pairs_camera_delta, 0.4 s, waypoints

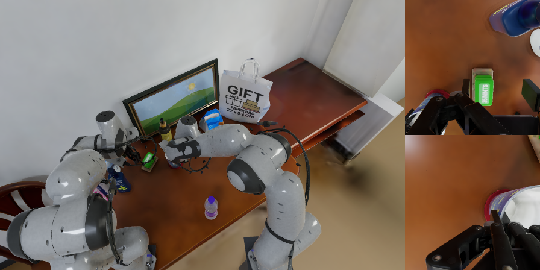R -137 140 1269, -22 59 77, -60 -71 37, 6. L -357 124 1147, 2 57 82, -92 -31 24, 70. Camera 1222, -3 -57 -82

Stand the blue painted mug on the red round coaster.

R: position x=-2 y=+1 z=+6 rotation rx=+1.6 ry=+0.3 rz=+0.3 grip=-6 | L: position x=+0 y=+0 z=+0 grip=-1
